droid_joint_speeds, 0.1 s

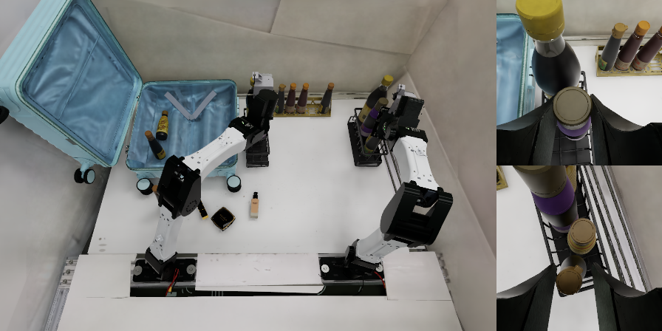R joints -18 92 75 -22 0 1, 430 -442 187, 75 -23 -62, -30 -95 -1, 41. L joints -41 123 110 -8 -35 -13, 519 -18 228, 95 -6 -29, -6 -100 1, 33. Camera -151 26 953, 50 0 -87, -1 -100 -1

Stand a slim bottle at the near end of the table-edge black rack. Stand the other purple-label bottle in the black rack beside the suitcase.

[0.00, 0.00, 0.00, 0.00, 0.00, 0.00, 0.57, 0.00, 0.00, 0.02, -0.01, 0.00, 0.00, 1.00]
